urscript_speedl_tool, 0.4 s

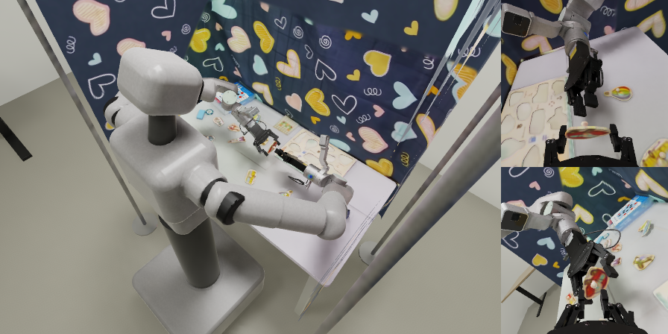R 120 988 820, -72 6 69, 52 70 49, 22. L 87 1000 855, 67 42 -61, -73 22 -65, 60. Camera 1118, 0 80 60, 100 0 0

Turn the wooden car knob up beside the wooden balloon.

speedl(in_tool([0.004, 0.003, 0.011, 0.00, 0.00, 0.00]), a=5) # right
rq_move(174) # right
speedl(in_tool([0.000, 0.000, 0.000, 0.00, 0.00, 0.00]), a=5) # left
rq_move(184) # left
